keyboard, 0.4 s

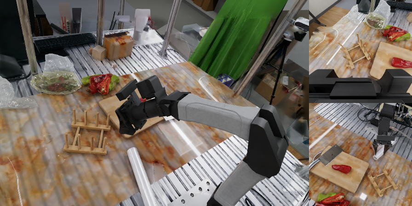R 33 589 454, -62 75 24, 43 7 90, 49. Camera 726, 16 69 71, 97 -23 0

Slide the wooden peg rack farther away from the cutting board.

> a14 r2 s22 i1 q2 l2
